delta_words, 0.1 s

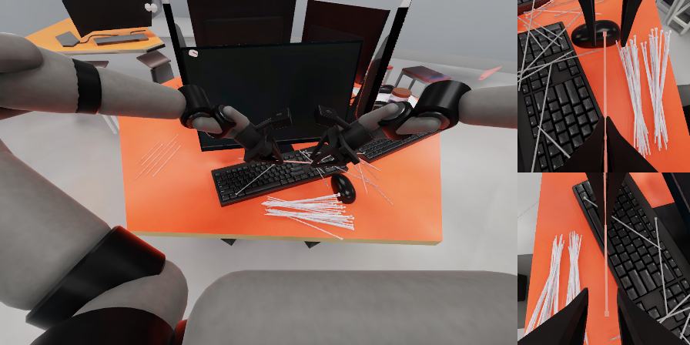R 143 341 374, -67 74 6, 9 0 100, 26. L 52 353 385, 72 69 -6, -8 0 -100, 1. Base. Camera 476, 0 72 70, 100 1 0

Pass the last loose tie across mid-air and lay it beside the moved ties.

R right 29 up 5 near 1 tipaway 0 open 1 L left 20 down 3 tipaway 0 close 1 B500500500
